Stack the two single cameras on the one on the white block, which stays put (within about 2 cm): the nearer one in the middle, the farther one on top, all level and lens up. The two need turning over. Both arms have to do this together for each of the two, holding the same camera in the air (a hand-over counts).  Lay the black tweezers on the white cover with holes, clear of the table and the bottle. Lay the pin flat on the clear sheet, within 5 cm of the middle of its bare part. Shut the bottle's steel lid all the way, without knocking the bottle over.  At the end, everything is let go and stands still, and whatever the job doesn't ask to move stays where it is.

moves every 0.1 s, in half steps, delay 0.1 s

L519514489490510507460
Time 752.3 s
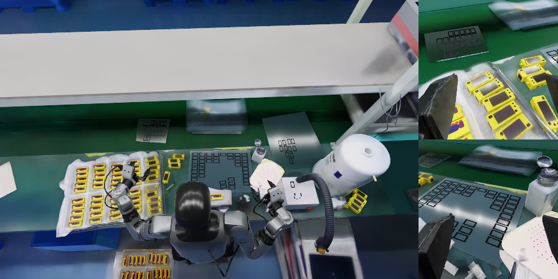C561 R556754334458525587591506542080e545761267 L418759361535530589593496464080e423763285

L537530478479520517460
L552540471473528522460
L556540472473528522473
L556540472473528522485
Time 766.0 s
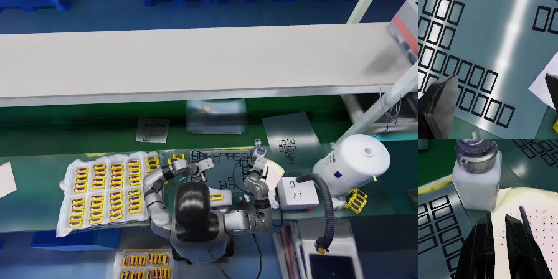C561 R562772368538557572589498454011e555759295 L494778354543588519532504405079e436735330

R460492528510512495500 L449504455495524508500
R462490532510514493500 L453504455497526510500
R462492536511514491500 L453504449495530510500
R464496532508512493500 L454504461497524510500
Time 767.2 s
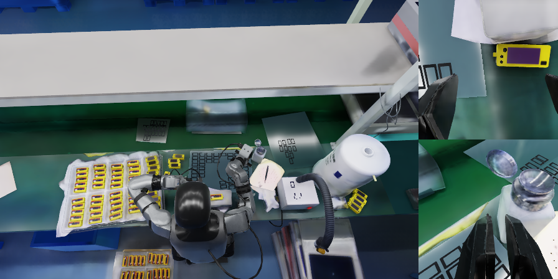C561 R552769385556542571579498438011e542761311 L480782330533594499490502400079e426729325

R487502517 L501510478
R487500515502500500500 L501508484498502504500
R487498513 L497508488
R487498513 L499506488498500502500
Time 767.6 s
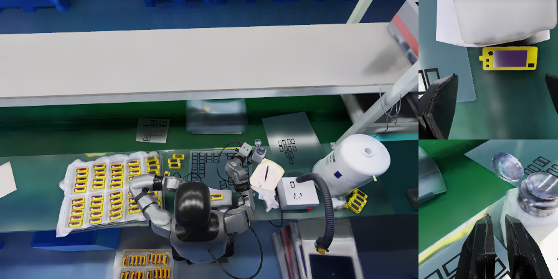C561 R552770387557542571578499438011e541761312 L481783326532595497487501401079e427729326

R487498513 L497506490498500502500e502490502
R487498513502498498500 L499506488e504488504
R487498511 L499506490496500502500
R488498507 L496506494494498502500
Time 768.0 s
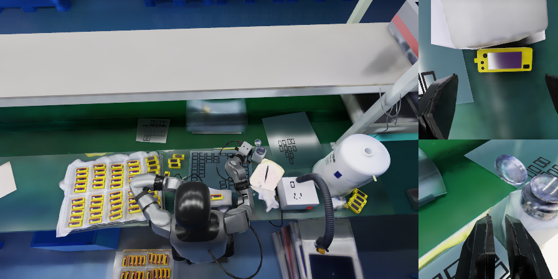C561 R553770388558542570577498437011e540760314 L481784325531595497485502401079e428728326

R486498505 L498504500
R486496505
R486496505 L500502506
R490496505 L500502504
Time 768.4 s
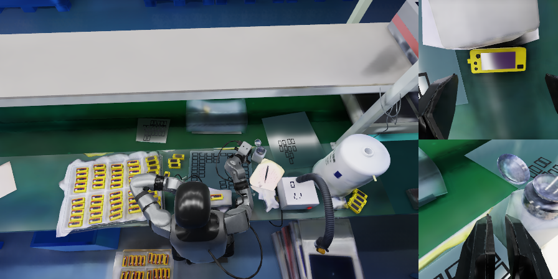C561 R552770389558541570578498437011e540760314 L481784324531595495484500401079e428727326

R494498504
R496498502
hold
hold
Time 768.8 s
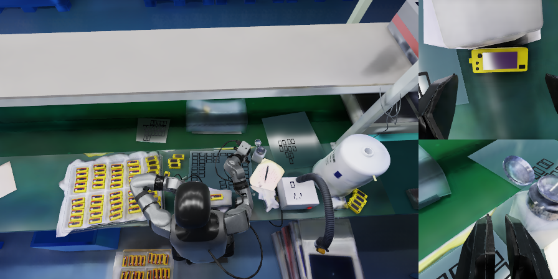C561 R551770389557541571578499438011e539760314 L481784324531595495485500401079e428728327

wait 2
R507502508500500500495 L506512498500496500500
R515502515500500502495 L512526499500494502500
R525504522 L512534499498494502500
R531502520 L508534501
R537500522 L504530500
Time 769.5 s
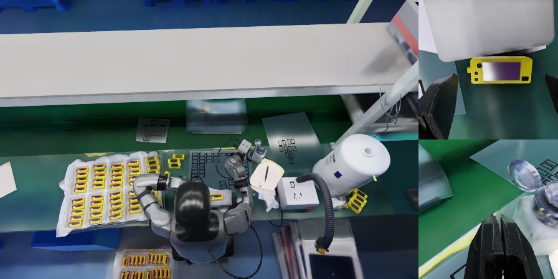C561 R552770392556541572579499439003e540759316 L483788324530595495489498401079e430731327

R539498525 L508526503
R533486516 L506520502
R524474508 L506516502
R514464499 L502508502502500500460
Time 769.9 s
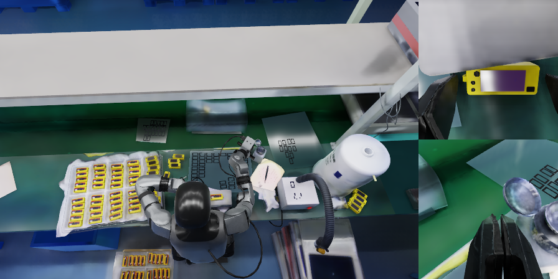C561 R557769395557541571579499438003e541756318 L484792323530595495489498401079e432734328

R508460497 L500504500502500500460
R513458489 L500502500502502500460
R517462485 L500502500502502500460
R521466477 L492480501502502500460
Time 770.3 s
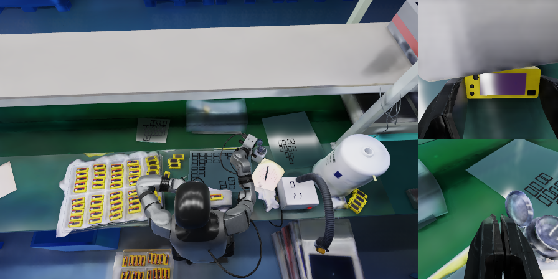C561 R558762395556541572579499439003e543755319 L484793324530595495490498401060e431734327

R524474471 L482460505502502500460
R528484468 L479446517507500486490
R528490466 L482446525514498473490
R526500468 L490446535523496461490
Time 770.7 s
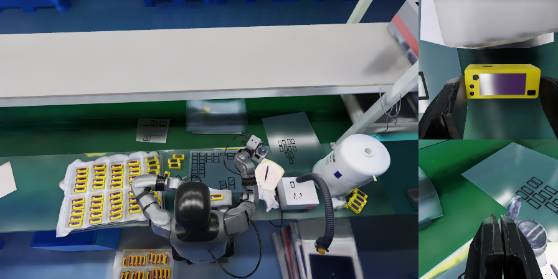C561 R562759390556541572579499439002e546755316 L479786327534594499493502400060e425730323

R522506471 L498446536527500458490
R519512477 L502446534527502458490
R517516481 L504448536527502458490
R515514485 L508450535527502458490
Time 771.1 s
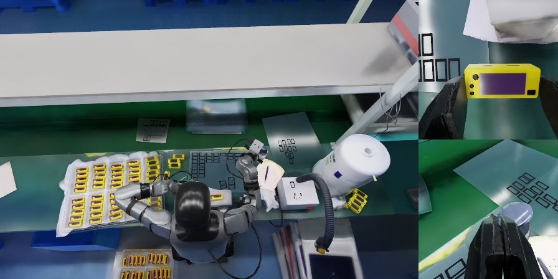C561 R564762385557542571579498438002e548757312 L477779333555583513499516401060e414725310

R513514491 L508454537527500458490
R510510495 L510456539529498460490
R508512497 L510456539529498460490
R506510496 L510456539529498460490
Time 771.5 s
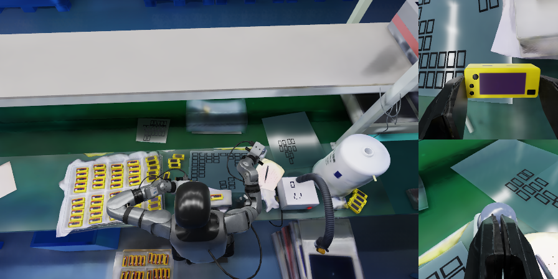C561 R565764385556541572579500438002e548758310 L478772339572565525507529405060e410724302

R506508496 L506458536529496460490
R503496492 L504460534527496460490
R499482490 L502462534527496462490
R487474483501490510500 L502462534527496462490
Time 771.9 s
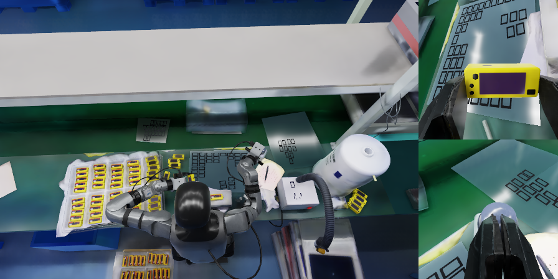C561 R565764384557541572579499438002e548758310 L479767344582545535517539409060e409726300

R477470479507482520500 L502460532525496461490
R472470474508474529500 L500460532525494459490
R470470474506474530500 L500460532525494459490
R470470474506472530500 L500458534527494460490
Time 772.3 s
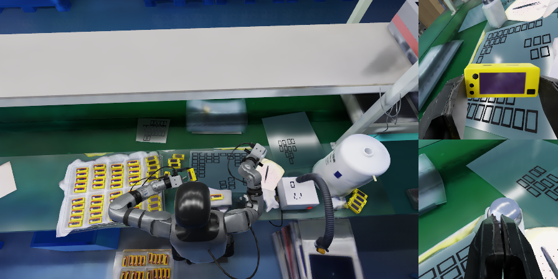C561 R560759381544545578584510447002e550758308 L479762350588520542530545416060e410731301

R468472472506472530500 L498456534527494462490
R481482479505482518500 L496458534527494462490
R493490490503490510500 L494458534527494462490
R502498496 L494458534527494462490
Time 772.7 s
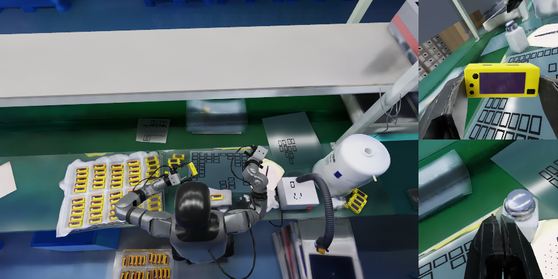C561 R556755378526547584588524459002e552758305 L480756356588490546545547424060e414741305

R504500496 L492460530524494465490
R504502496 L493468522520494475490
R506502496 L491472515515496483490
R504504496 L493474512511498487490
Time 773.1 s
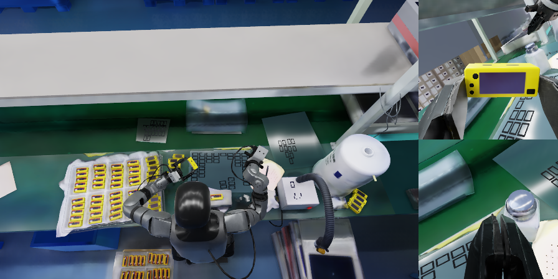C561 R556754378525547585588525460002e552758305 L480752361583471547555547431060e418748308

R502504498 L495474510509498487490e512518501
R500502500 L495474508509498487490e510516501
L495474510509498489490
L495478508509498491490
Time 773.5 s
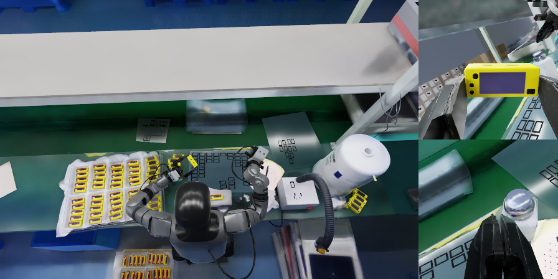C561 R556755377525547584588525460002e553758305 L480749362581464547559546433060e420750308

L497478508507498490490
L495476508507498490490
L498480504506500492490
L496484504504500494490
